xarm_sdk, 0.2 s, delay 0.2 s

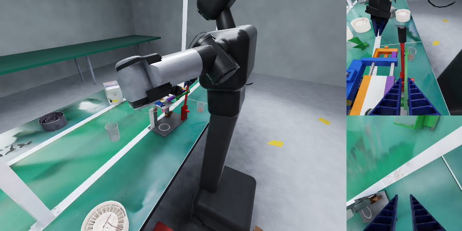R 316 -268 146, 39 27 -88, -46 -77 -44, 24. L 217 20 244, -10 -88 -46, -99 10 2, 13. Camera -163 769 644, 41 -72 -56, -87 -50 0
right.set_servo_cartesian([316.2, -268.0, 146.5, -153.4, -10.4, -35.9])
right.set_gripper_position(194)
left.set_servo_cartesian([217.3, 20.1, 243.5, 178.1, -62.5, -94.3])
left.set_gripper_position(110)

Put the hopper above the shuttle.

right.set_servo_cartesian([369.7, -291.6, 129.6, -164.1, -17.8, -44.1])
right.set_gripper_position(193)
left.set_servo_cartesian([215.4, 20.1, 243.4, 177.6, -62.6, -94.0])
left.set_gripper_position(101)
